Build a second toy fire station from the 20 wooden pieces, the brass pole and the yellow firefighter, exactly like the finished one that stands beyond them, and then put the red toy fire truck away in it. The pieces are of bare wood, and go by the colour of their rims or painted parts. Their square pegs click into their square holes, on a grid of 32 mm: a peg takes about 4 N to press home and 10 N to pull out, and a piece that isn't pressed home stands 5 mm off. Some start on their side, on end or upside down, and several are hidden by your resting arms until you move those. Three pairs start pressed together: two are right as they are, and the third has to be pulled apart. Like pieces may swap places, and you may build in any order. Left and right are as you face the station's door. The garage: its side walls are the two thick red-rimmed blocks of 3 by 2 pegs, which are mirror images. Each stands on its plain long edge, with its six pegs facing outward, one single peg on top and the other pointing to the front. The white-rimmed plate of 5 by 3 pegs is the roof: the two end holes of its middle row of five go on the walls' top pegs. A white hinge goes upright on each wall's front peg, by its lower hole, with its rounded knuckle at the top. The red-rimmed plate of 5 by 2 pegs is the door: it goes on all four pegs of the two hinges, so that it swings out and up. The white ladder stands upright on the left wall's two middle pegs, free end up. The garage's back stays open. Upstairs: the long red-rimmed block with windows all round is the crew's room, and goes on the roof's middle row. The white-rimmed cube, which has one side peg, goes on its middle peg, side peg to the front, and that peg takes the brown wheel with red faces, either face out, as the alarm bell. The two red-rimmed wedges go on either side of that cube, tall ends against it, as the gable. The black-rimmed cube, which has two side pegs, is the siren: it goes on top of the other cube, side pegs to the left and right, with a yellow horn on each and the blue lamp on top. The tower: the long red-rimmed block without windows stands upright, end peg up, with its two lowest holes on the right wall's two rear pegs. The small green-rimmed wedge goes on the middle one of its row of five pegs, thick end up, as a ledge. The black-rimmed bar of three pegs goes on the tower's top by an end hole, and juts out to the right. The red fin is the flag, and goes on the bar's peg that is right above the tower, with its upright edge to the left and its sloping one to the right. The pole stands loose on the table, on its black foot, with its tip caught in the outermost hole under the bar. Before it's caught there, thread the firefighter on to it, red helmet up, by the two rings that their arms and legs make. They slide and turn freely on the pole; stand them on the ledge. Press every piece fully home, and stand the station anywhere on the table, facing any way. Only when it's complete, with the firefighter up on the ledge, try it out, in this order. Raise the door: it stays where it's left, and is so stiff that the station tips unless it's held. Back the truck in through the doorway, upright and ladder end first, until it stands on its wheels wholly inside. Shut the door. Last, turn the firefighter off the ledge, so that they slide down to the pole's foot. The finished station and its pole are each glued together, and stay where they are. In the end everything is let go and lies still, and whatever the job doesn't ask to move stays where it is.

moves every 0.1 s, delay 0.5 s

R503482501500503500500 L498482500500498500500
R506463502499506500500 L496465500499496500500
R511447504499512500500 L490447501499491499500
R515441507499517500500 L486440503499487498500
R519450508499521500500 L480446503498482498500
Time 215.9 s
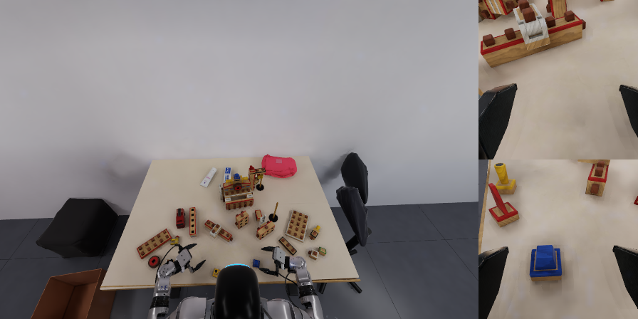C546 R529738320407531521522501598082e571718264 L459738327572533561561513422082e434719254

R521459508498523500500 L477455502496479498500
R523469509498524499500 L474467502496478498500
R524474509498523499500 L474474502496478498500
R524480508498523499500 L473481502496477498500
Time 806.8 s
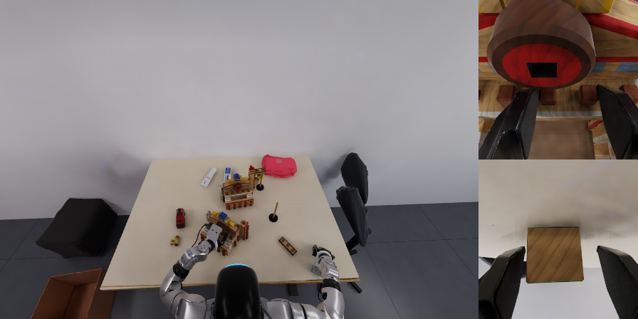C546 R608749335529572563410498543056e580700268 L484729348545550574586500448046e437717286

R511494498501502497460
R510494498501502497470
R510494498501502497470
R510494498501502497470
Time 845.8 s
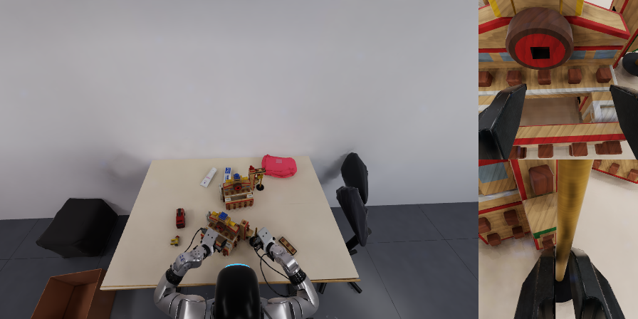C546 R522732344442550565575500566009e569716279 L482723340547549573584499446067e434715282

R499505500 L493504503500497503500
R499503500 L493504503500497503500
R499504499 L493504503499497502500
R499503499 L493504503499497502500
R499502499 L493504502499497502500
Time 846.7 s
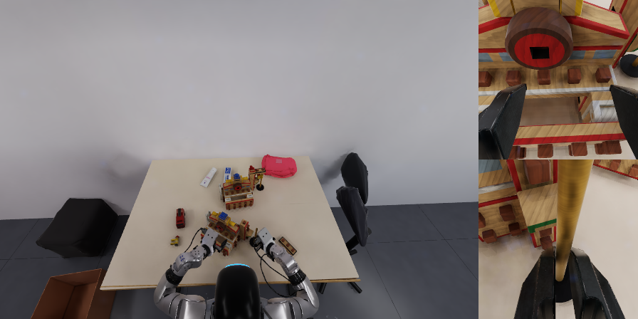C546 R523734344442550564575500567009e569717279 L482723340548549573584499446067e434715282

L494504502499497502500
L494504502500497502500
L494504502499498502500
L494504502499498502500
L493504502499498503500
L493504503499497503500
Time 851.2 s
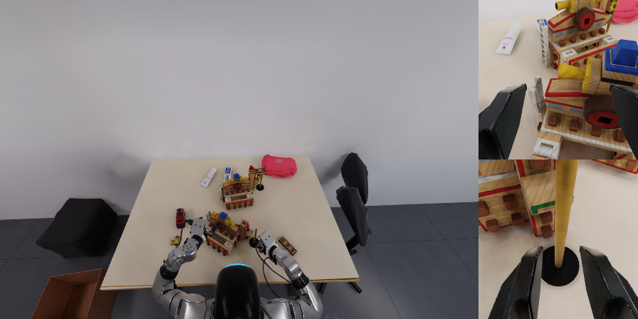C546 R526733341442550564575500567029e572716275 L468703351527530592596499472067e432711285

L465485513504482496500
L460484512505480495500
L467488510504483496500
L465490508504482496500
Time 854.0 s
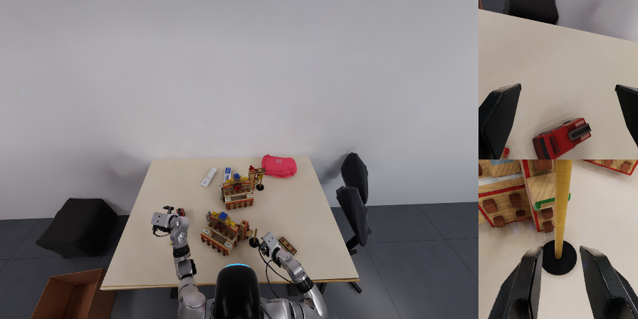C546 R528731338442550564574500567029e574714272 L412709354423552538515457589076e451714301

L518521488486494498500
L521520490486495497500
L518519489486495498500
L517518491487497499500
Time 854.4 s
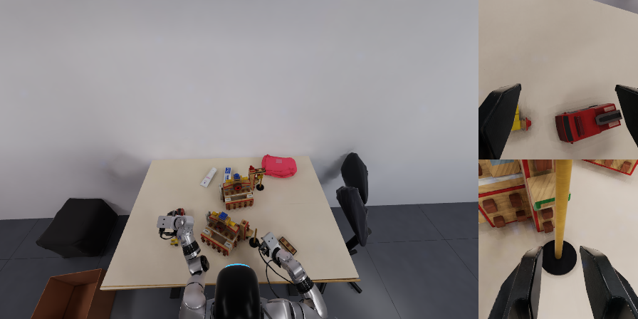C546 R528731338442550564574500567029e574714272 L415718350426563524502466594076e461715304

L516515493489498500500
L512509495491499501500
L509503498493500502500
L504502499495500503500
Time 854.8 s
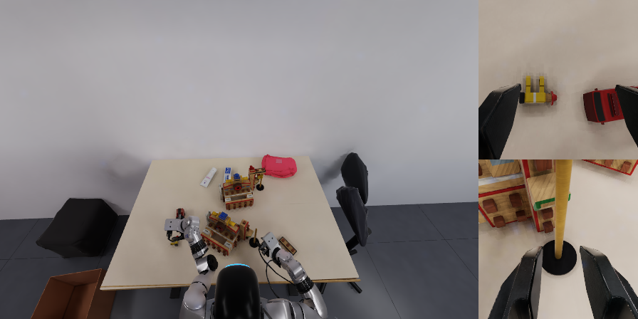C546 R528731338442550564574500567029e574714272 L422728347431571509493480598076e470714305

L501502500497501504500e507495502
L500502501497501504500e508495502
L498501499497501504500
L496499500497501504500
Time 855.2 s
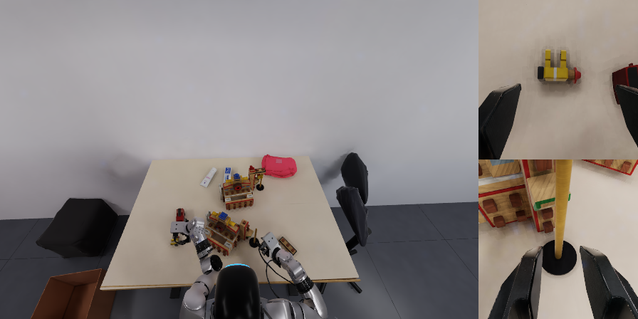C546 R528731338442550564574500567029e574714272 L429737343435576497488494599076e475714305

L498499502498502504500
L499500502497502504500
L498497502498501504500e505493503
L498493502498501505500e506492504
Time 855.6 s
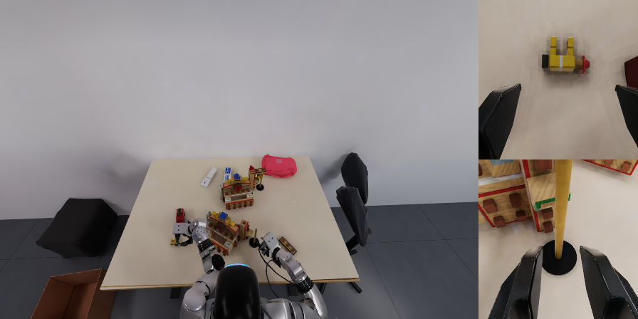C546 R528731338442550564574500567029e574714272 L430741343436577494488497599076e478713305

L497491501498501505500
L496492502498502505500
L498490504499502504500
L498489504500502504500
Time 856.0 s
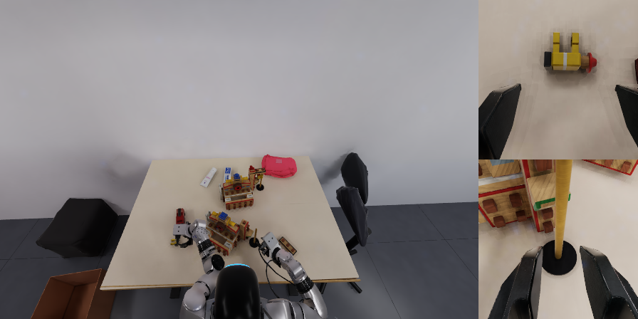C546 R528731338442550564574500567029e574714272 L430744342437577493487499599076e477713305

L498489504500502505500
L498488504500502505500
L498489504499502505500
L497489504499502505500
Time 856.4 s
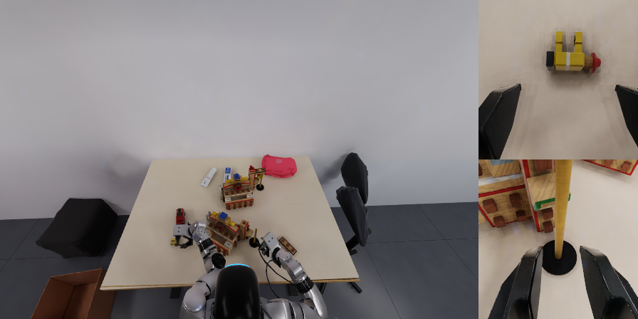C546 R528731338442550564574500567029e574714272 L430745342437577491487500599076e479712305

L498489504499502505500
L497489504500502505500
L497488504500502505500
L497488504500502505500
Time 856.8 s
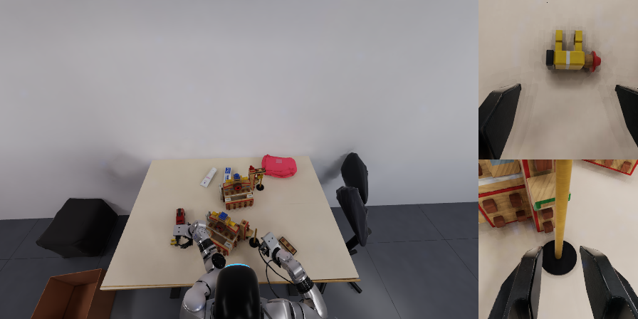C546 R528731338442550564574500567029e574714272 L430745342437577492487500599076e479712305

L498489504499502505500
L498489504499502505500e499498501
L498490504499502504500e500498501
L498489504499502504500e500498502
L498489505499502504500e500498501
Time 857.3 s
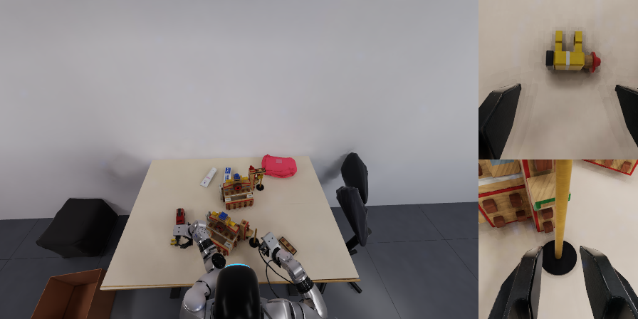C546 R528731338442550564574500567029e574714272 L430745342437577492487500599076e479712305

L498489505500502505500
L498489505500502505500
L497488504500502505500
L498488504499502505500
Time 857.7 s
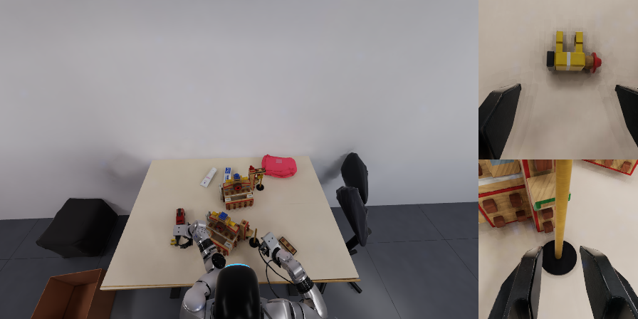C546 R528731338442550564574500567029e574714272 L430745341437577491487500599076e479712305

L498489504499502505500
L498489504499502505500
L498489504500502505500
L498489504500502505500
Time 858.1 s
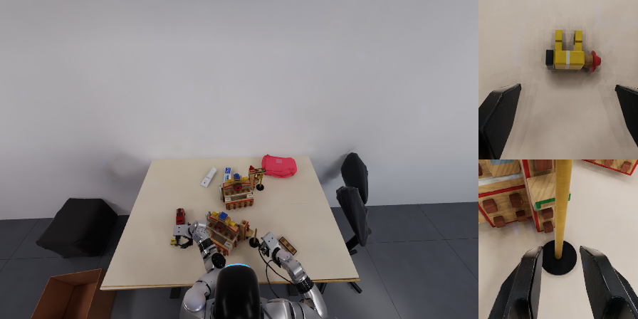C546 R528731338442550564574500567029e574714272 L430745342437577492487500599076e479712305

L498489504499502505500
L497489504499502505500
L498489504499502505500
L497488504500502505500
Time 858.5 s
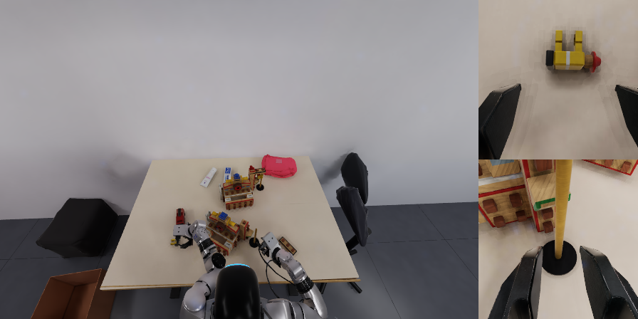C546 R528731338442550564574500567029e574714272 L430745342437577492487500599076e479712305

L497488504499502505500
L492493504499502505500
L487498504499502505500
L487498504500502505500
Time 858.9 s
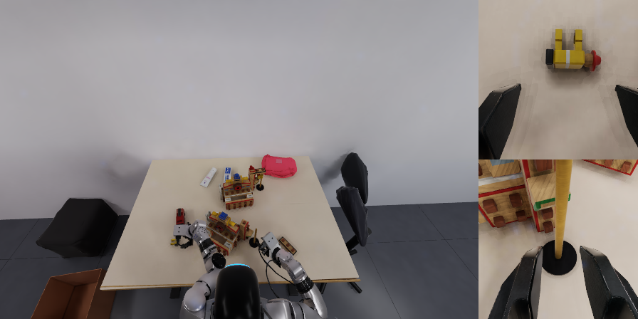C546 R528731338442550564574500567029e574714272 L430745342437577492487500599076e479712305

L490499504500502504500
L491498504500502504500
L490498504500502504500e496496504
L493496504500502504500e499495504
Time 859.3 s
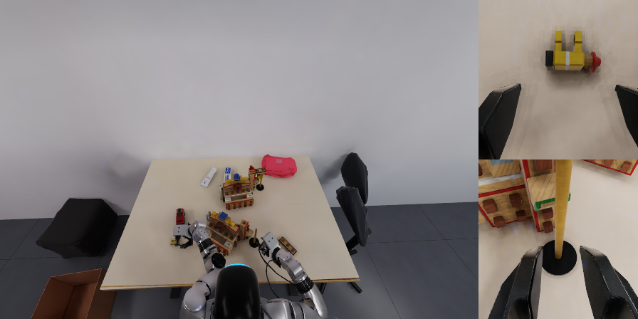C546 R528731338442550564574500567029e574714272 L430745342437577492487500599076e479712305

L492494503499502504500
L492495504499502504500
L492494505499502504500
L492494504499502505500
